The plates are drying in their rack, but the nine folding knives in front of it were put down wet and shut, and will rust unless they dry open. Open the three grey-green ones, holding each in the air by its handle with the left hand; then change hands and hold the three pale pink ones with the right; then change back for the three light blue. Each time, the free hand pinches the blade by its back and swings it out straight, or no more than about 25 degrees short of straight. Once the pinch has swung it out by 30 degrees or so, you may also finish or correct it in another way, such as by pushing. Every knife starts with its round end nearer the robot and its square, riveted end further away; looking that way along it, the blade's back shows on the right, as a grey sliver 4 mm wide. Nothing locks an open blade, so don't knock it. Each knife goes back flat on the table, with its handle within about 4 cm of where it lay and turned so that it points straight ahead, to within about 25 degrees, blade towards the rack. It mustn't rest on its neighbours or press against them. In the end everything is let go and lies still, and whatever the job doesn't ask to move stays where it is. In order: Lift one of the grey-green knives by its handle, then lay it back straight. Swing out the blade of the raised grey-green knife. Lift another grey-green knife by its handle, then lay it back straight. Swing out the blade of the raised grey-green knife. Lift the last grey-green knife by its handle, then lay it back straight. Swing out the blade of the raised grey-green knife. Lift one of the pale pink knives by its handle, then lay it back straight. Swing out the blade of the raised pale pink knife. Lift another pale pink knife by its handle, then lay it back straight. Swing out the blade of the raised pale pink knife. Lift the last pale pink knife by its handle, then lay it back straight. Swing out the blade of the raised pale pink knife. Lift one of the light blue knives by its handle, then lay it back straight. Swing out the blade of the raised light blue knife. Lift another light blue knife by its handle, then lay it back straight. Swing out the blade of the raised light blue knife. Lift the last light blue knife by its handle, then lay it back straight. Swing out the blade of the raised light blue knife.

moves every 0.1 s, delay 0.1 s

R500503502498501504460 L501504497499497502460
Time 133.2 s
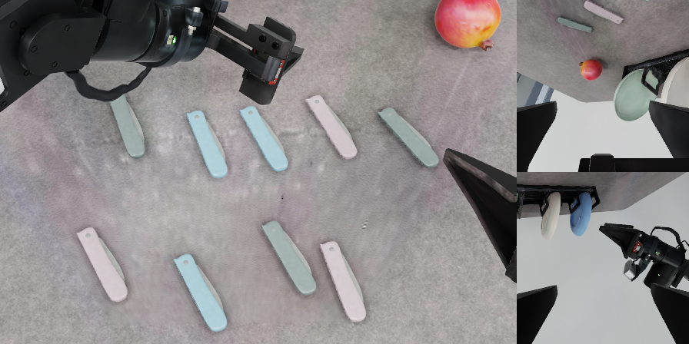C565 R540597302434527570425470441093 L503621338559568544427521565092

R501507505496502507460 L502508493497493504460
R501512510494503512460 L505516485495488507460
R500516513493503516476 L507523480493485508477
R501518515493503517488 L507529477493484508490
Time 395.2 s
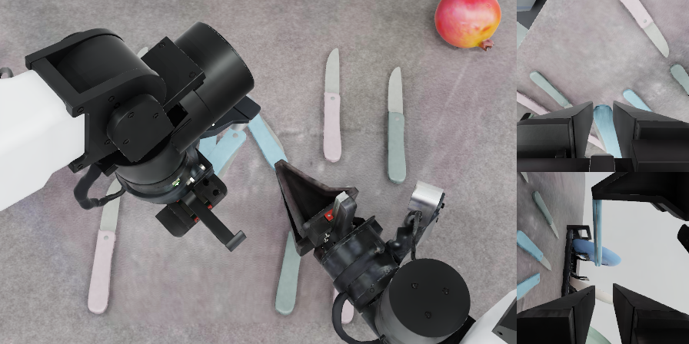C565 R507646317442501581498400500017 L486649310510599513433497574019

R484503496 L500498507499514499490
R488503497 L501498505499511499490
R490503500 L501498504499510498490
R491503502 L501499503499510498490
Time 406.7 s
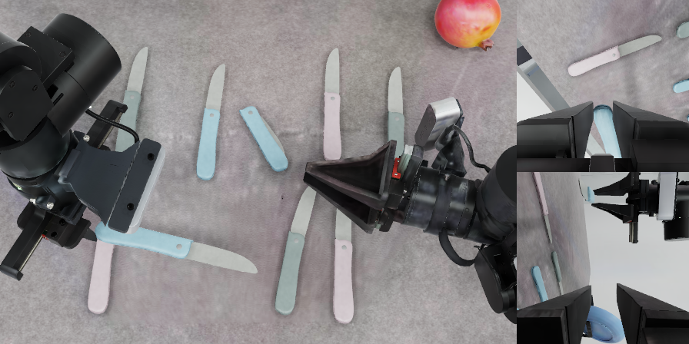C565 R516646317404502529499400504024 L466653303514599492540502591019

R522497515502513500500 L510505497502485499490
R528497517502516500500 L511506496502482499490
R523498514501513500500 L509505497502486499490
R523497515501513500500 L509505498502485499490
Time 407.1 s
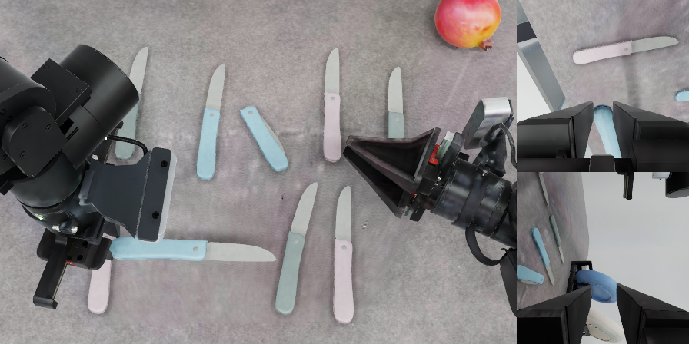C565 R526646324411502546499400503024 L469655300515599494522502598019

R528497518501516500500 L511507497502482499490
R523499514501513500500 L510505498502486499490
R521499513501514500500 L510505498502485499490
R523498514501517500500 L511507496502481499490
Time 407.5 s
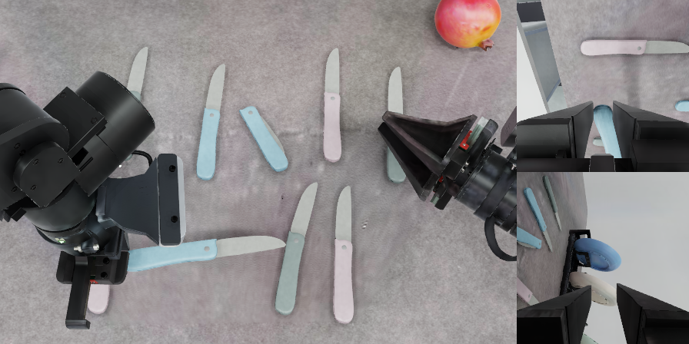C565 R534646329421502561500400503024 L472658297515599497503502600019

R524497516501520500500 L513509495502478499490
R521497513501519500500 L514509496503477499490
R516497509501515500500 L514509496503476498490
R511497506501511500500 L514509496503476498490
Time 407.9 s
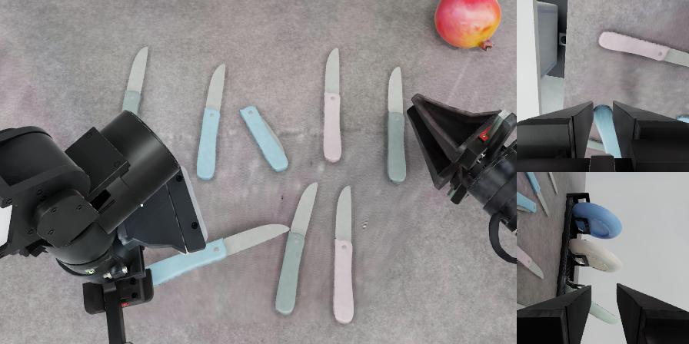C565 R542646335437502577500400503024 L475662293514599501478502597019

R506498503501507500500 L514509496503476498490
R504499502501504500500 L514509496503476498490
R503498500 L513510496502476499490
R501498499 L513510496502476499490
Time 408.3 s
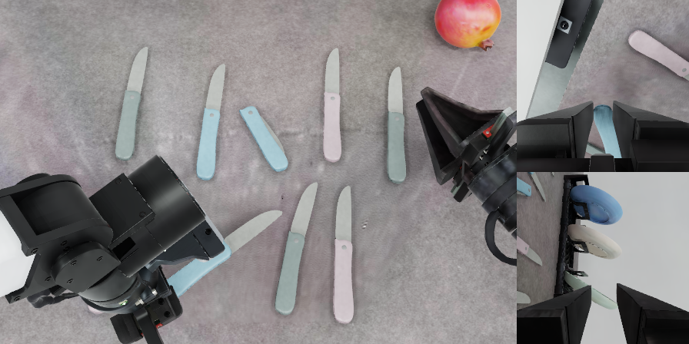C565 R544646336442502582500400503024 L479666289513599506451502587019

R501498499 L513510497503476499490
R501498499 L513510497503477498490
R501498499 L513511497503476498490
R501498499 L513511496503476498490
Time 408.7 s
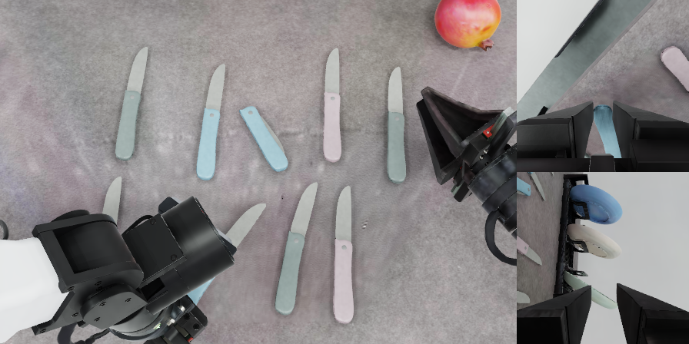C565 R544645336443502582500400502024 L482670285511599509428501570018

R501498499 L512509497504476499490
L511508499504476499490
L509506501504478499490
L508505502504480498490
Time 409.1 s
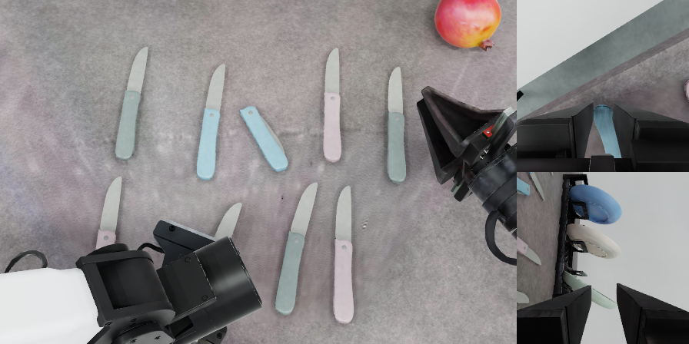C565 R544645336443502582500400502024 L485674282507599512411500546018

L507503503503484498490
L506503504503487499490
L504504504504492499490
L503505504504495499490
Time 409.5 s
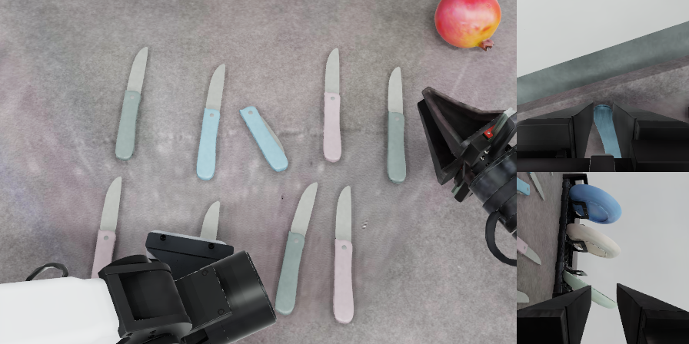C565 R544645336443502582500400502024 L487676281505599513404501529018

L503506505504498499490
L504507506504499499490
L503505506503500499490
L503503506503500499490
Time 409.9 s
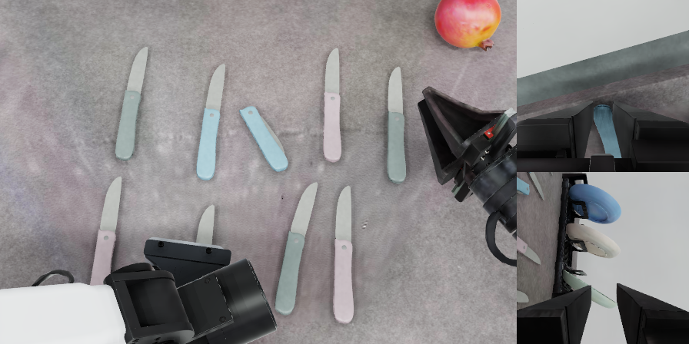C565 R544645336443502582500400502024 L487678281504599514403500526018

L503504505503500499490
L503504505503500500490
L503502505503500500490
L503501505503500499490
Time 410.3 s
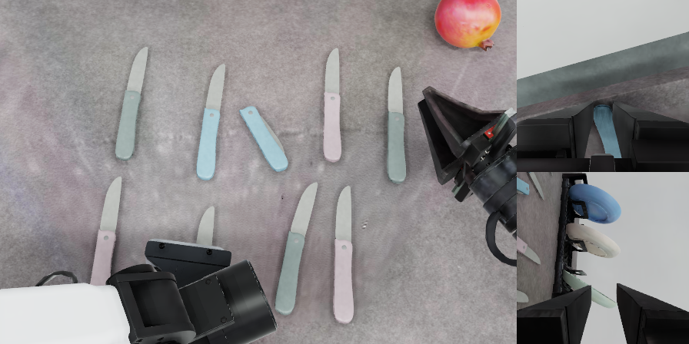C565 R544645336443502582500400502024 L487679281504599514403500526018

L502501505503500499490
L503501505503500499490
L503501505503500499490
L503500505503500499490
L502501505503500499490
L502501505503500499490
L503501505503500499490
L502501505503500500490
L502500505503500500490
L502500505503500500490
L502501504503500500490
L502501504503500500490
L501501504503500500490
L501501504503500499490
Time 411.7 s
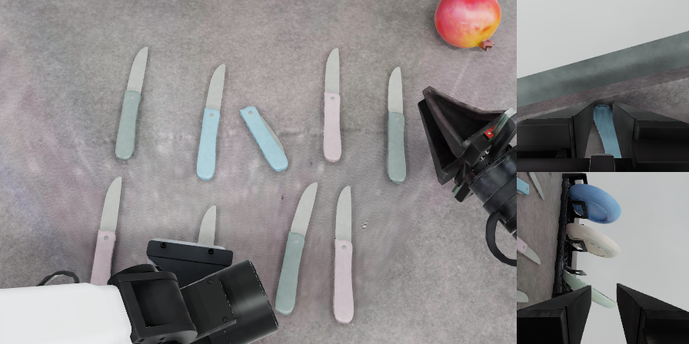C565 R544645336443502582500400502024 L487679281504599514403501526018

L502501504503500499490
L501501504
L501500504
L502500504
